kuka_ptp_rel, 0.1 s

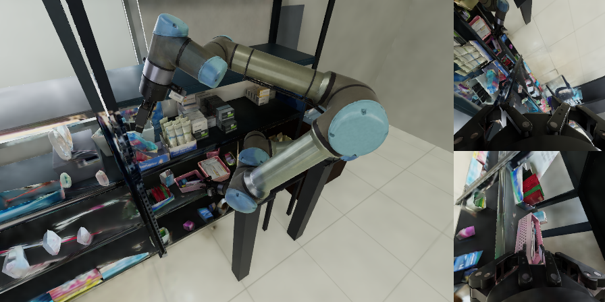R joints 145 9 71 -234 -120 121, 414 326 -303, 85 36 -39, 45 -11 88, 33. L joints 130 -126 113 -103 -83 -16, 155 621 409, 24 38 -89, -85 53 0, 88. Camera -482 711 785, 65 -42 -64, -54 -84 1

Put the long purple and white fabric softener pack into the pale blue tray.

R: PTP_REL {A1 -0.14, A2 0.15, A3 -0.48, A4 0.30, A5 0.12, A6 -0.07}
R: GRIP(32.1)
